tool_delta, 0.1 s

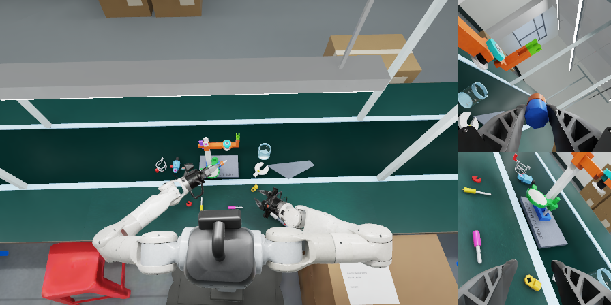R 131 1225 462, -60 52 60, 33 -52 79, 39. L -70 1119 573, 85 -7 53, 22 -85 -48, 22. Camera 1395, -1 86 50, 100 1 0

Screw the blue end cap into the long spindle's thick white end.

R452476486507483523501 L502495502505509474478
